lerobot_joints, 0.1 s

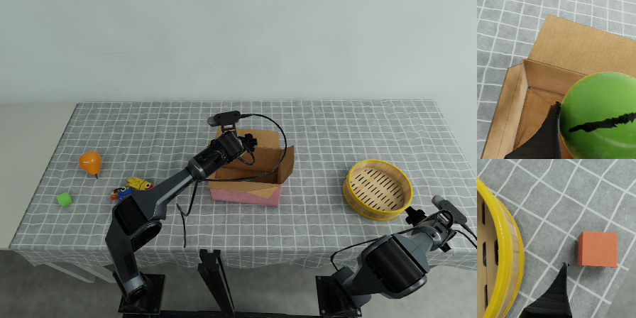R joints -60 79 -40 -1 23 0, 174 -574 83, 27 -46 -85, -87 -49 -1, 59. L joints -49 105 -106 29 69 -63, 380 23 238, 59 -2 -81, 12 -99 11, 75. Camera -154 -21 939, 57 3 -82, 2 -100 -2
{"right_j1.pos": -59.7, "right_j2.pos": 79.3, "right_j3.pos": -39.8, "right_j4.pos": -0.6, "right_j5.pos": 22.6, "right_j6.pos": 0.5, "right_grip.pos": 59, "left_j1.pos": -49.1, "left_j2.pos": 105.0, "left_j3.pos": -105.8, "left_j4.pos": 29.5, "left_j5.pos": 69.2, "left_j6.pos": -63.1, "left_grip.pos": 75}

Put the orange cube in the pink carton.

{"right_j1.pos": -59.7, "right_j2.pos": 79.3, "right_j3.pos": -39.8, "right_j4.pos": -0.6, "right_j5.pos": 22.6, "right_j6.pos": 0.5, "right_grip.pos": 59, "left_j1.pos": -48.4, "left_j2.pos": 107.2, "left_j3.pos": -101.9, "left_j4.pos": 29.0, "left_j5.pos": 66.8, "left_j6.pos": -63.8, "left_grip.pos": 62}
